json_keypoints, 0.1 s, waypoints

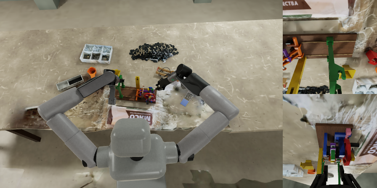R 473 -155 150, 11 57 -82, -99 17 -1, 25. L 506 108 198, 50 -9 -86, 18 98 0, 27. Camera -122 -22 1145, 48 -1 -88, -5 -100 -1
{"right": {"points": [460.0, -222.7, 248.4, 495.1, -158.6, 150.6, 450.8, -151.1, 149.9]}, "left": {"points": [445.9, 118.3, 301.1, 509.8, 130.8, 197.7, 501.5, 84.8, 197.6]}}

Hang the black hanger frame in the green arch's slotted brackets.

{"right": {"points": [460.6, -222.7, 248.3, 495.8, -158.9, 150.2, 451.2, -151.3, 149.6]}, "left": {"points": [436.2, 120.8, 322.2, 499.8, 133.5, 218.5, 491.5, 87.3, 218.4]}}
